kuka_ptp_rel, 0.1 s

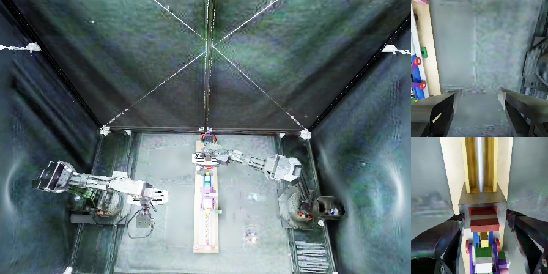R joints -23 28 -16 1 76 68, 179 -10 118, 0 0 -100, 1 -100 0, 51. L joints -7 -20 19 1 89 80, -16 215 237, 1 -2 -100, -3 100 -2, 50. Camera -208 17 1216, 45 -1 -89, 2 -100 2

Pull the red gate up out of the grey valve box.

R: GRIP(47.6)
L: GRIP(50.5)
